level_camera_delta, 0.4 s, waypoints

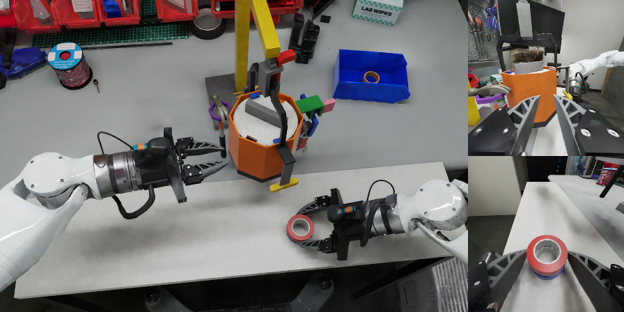R 146 871 251, -81 58 2, 3 0 100, 58. L -19 682 333, 96 10 26, 27 -4 -96, 21. Camera 899, 0 90 44, 100 0 0

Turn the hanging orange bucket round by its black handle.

R500500500500500500460 L525548446498491493500
